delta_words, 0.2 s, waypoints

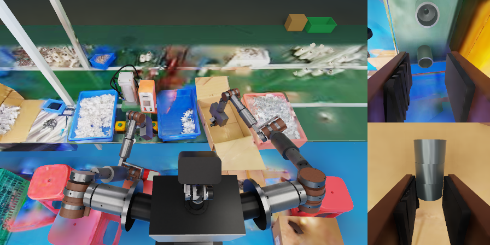R 229 1201 786, -7 100 -1, -46 -3 89, 19. L -198 1209 706, 36 93 12, -9 -10 99, 26. Camera 1273, 0 84 55, 100 -1 0

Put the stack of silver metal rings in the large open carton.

R left 1 down 38 near 3 tipnear 1 tipright 3 close 5 L right 1 down 3 tipaway 0 close 1
